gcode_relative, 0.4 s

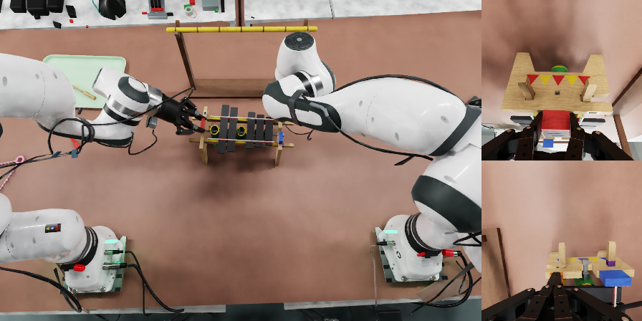R 414 -125 154, 0 1 -100, -99 11 0, 0. L 388 152 149, -5 -70 -71, 100 -7 0, 41. Camera -90 16 1039, 36 1 -93, -3 -100 -2

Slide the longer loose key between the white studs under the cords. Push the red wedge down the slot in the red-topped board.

T1 G91 G1 X10.0 Y-19.6 Z43.3 A-0.5 B0.1 C1.7 S40.1
T2 G91 G1 X0.4 Y9.5 Z8.8 A0.1 B0.1 C0.0 S60.4
